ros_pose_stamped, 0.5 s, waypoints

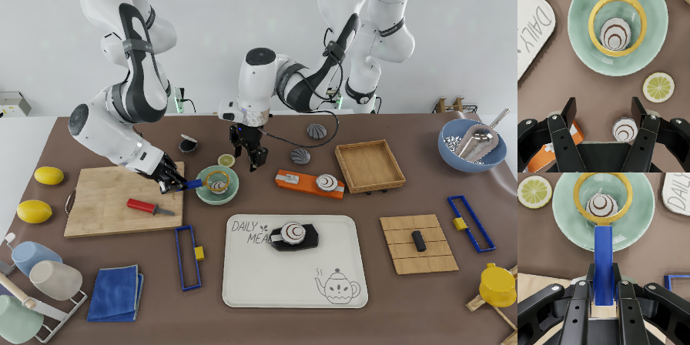R 502 -242 86, -9 49 -87, 98 21 1, 20. L 435 -58 95, 14 -13 -98, -79 -62 -3, 71. Camera 1044 -44 891, -58 3 -81, 3 100 1
right_pose: {position: {x: 0.5021, y: -0.2419, z: 0.0863}, orientation: {x: -0.608, y: -0.751, z: -0.166, w: 0.195}}
right_gripper: {position: 0.0199}
left_pose: {position: {x: 0.4346, y: -0.0582, z: 0.0952}, orientation: {x: 0.895, y: -0.436, z: 0.092, w: 0.027}}
left_gripper: {position: 0.0708}

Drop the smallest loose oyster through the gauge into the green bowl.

right_pose: {position: {x: 0.5022, y: -0.2418, z: 0.0862}, orientation: {x: -0.608, y: -0.752, z: -0.165, w: 0.195}}
right_gripper: {position: 0.0003}
left_pose: {position: {x: 0.3554, y: -0.0195, z: 0.0513}, orientation: {x: 0.899, y: -0.426, z: 0.094, w: 0.045}}
left_gripper: {position: 0.0702}
